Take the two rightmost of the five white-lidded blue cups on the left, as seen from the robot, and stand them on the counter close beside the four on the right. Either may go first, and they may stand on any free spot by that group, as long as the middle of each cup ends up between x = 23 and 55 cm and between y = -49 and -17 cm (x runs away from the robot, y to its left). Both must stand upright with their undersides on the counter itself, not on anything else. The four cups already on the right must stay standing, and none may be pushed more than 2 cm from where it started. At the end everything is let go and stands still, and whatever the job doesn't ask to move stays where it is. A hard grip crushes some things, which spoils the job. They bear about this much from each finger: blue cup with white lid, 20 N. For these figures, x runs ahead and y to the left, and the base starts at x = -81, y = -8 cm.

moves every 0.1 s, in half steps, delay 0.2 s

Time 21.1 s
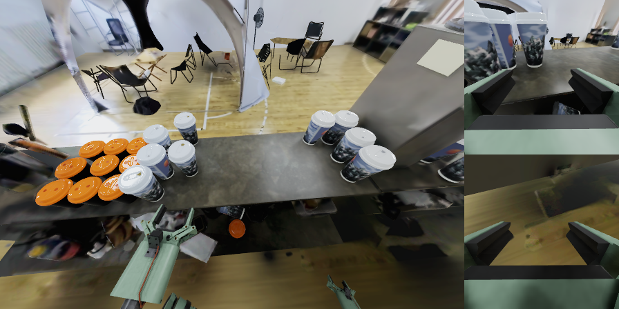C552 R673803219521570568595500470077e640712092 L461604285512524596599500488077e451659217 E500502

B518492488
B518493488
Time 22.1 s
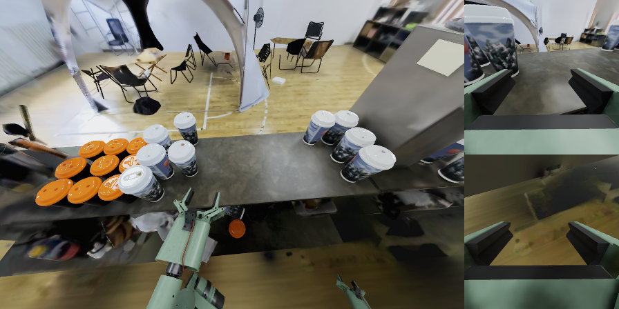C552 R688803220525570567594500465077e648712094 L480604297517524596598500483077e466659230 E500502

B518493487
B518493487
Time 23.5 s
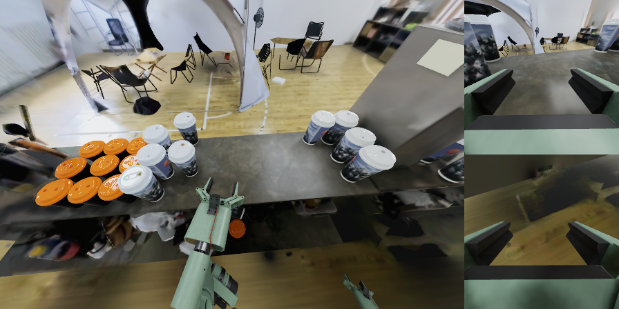C552 R699803219528570566592500461077e654712095 L491604305518525595598498482077e473659240 E500502

L395522517491468504500e377470533
L385524515491466504500e374470524
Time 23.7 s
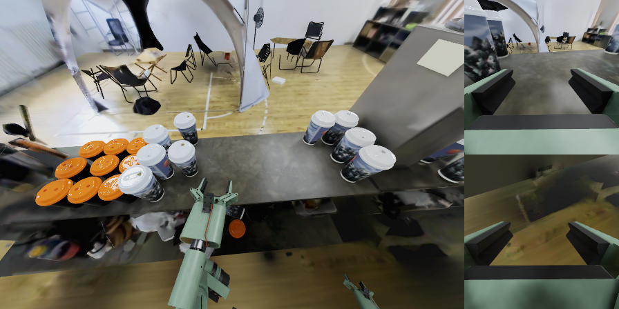C552 R699803219528570566592500461077e654712095 L483606307509528596600497492077e463657243 E500502

L387524509493466503500e385468515
L405518504494472502500e407474506
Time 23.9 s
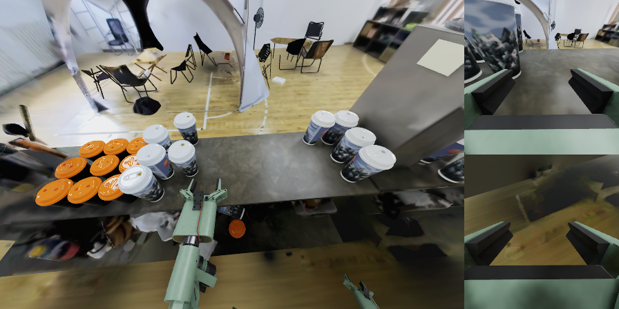C552 R699803219528570566592500461077e654712095 L471609309497531595600498504077e450654246 E500502

L440510501496482502500e442482502
L477504501499492503500e478492500
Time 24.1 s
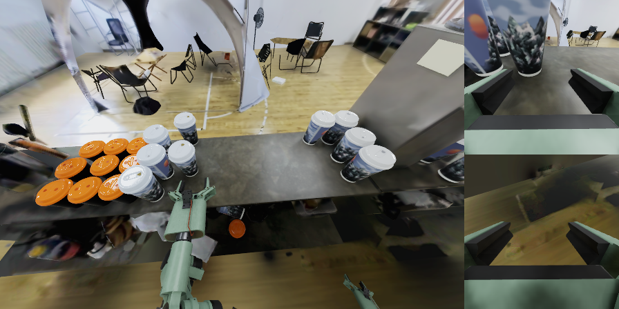C552 R699803219528570566592500461077e654712095 L460611309486533593599498515077e440651247 E500502

L496500500
hold
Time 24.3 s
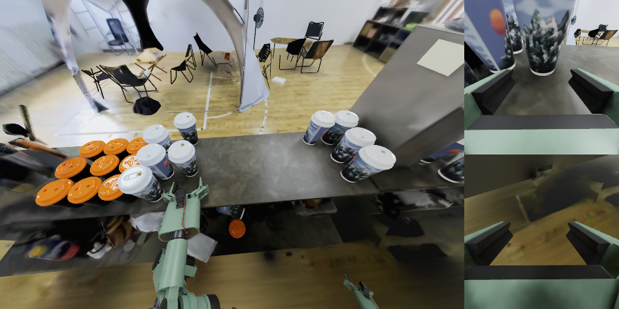C552 R699803219528570566592500461077e654712095 L457612309483534593598499519077e437650247 E500502

hold
hold
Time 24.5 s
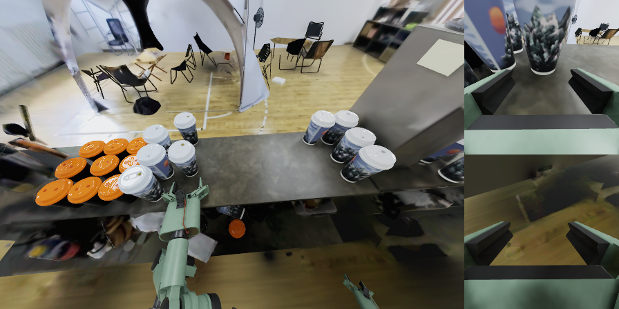C552 R699803219528570566592500461077e654712095 L457612309482534592598500519077e436650247 E500502

L499496524e487498499
L493496578e460494497
L483500613e441490494
L482506589e452492494
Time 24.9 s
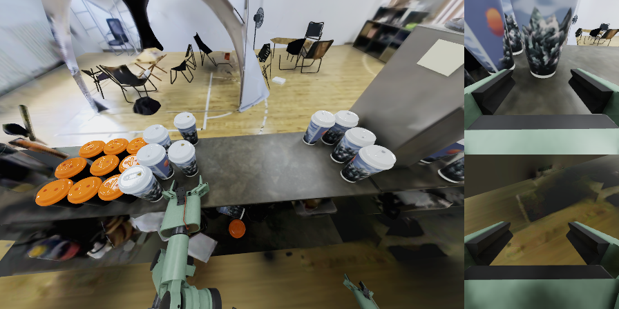C552 R699803219528570566592500461077e654712095 L457612317482534593598500519077e433649246 E500502

L489504537e479496496
L496500506
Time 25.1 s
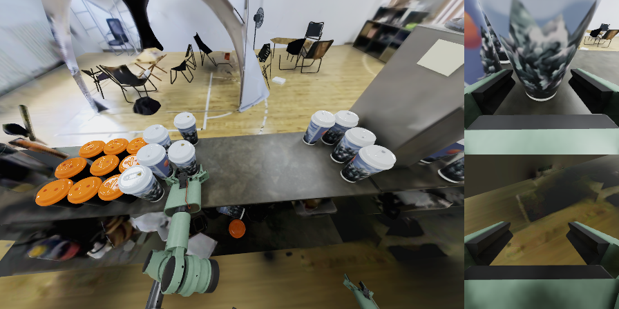C552 R699803219528570566592500461077e654712095 L455612328482534592598500519077e428648246 E500502

hold
hold
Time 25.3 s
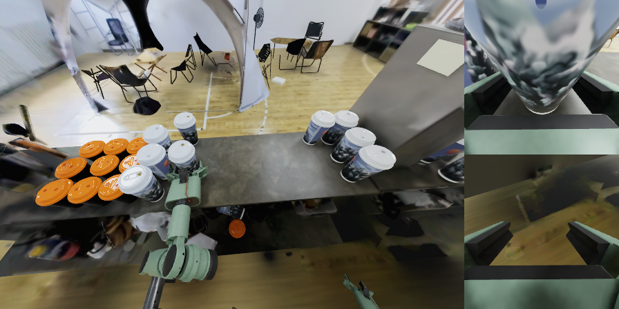C552 R699803219528570566592500461077e654712095 L455612328482534592598500519077e427648246 E500502

hold
L500482500
L500464500499502498500
L500474500501502497495
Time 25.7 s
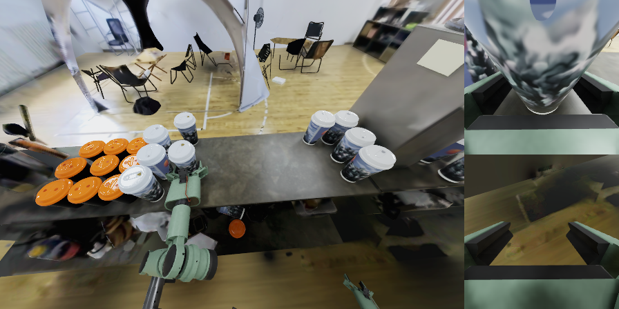C552 R699803219528570566592500461077e654712095 L455612328482534592598500519077e427646246 E500502

L500492500502500499495
L500500500500500500495
